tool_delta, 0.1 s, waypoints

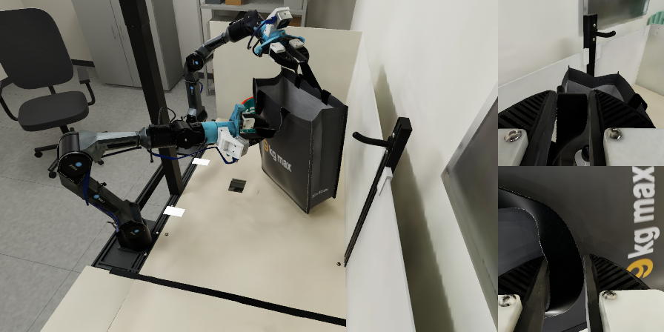R 41 510 734, 89 22 40, -23 97 -3, 27. L 142 337 819, 50 19 -84, -86 2 -51, 25. Camera 825, 0 67 75, 100 0 0

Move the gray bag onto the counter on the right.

R540469482504504501473 L525515531496505499539
